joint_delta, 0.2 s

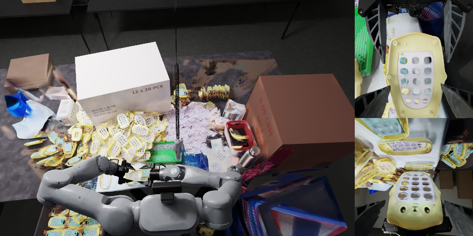R joints -54 -59 5 -101 -143 -7 -9, 270 188 123, 11 93 -34, -99 12 1, 77. L joints 144 24 -95 -106 -40 -18 -34, 275 234 105, -2 -60 -80, -99 9 -5, 65. Camera -126 -27 1407, 53 -3 -85, -5 -100 0

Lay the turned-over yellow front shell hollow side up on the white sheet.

R500560507449506504491501 L500500500500500500500493
